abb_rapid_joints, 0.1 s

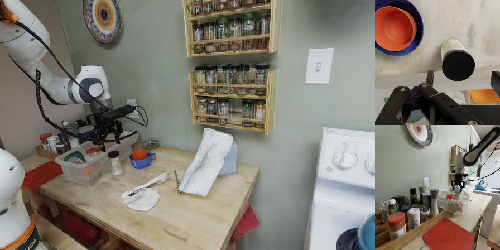R joints 5 -4 15 -143 2 140 -74, 439 157 135, 0 0 -100, -100 -3 0, 76. Camera -72 -591 524, 78 52 -35, 52 -85 -8
MoveAbsJ [4.6,-3.9,15.2,-143.0,1.7,140.2,-74.1], vmax, fine, tool0;
g_MoveTo 76.2;

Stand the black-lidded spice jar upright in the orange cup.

MoveAbsJ [4.3,-0.2,15.0,-143.9,0.3,144.7,-78.3], vmax, fine, tool0;
g_MoveTo 76.4;
